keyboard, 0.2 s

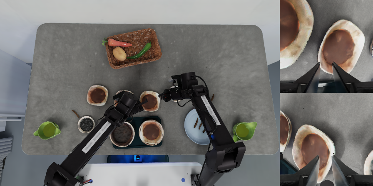R 124 801 129, -62 78 5, 77 59 26, 18. L 7 796 73, 43 87 24, 80 -49 34, 19. Camera 853, 1 98 18, 100 -1 0

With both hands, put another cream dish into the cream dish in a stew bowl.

R> a3 f20 w1 e1 L> d2 f21 w1 e1
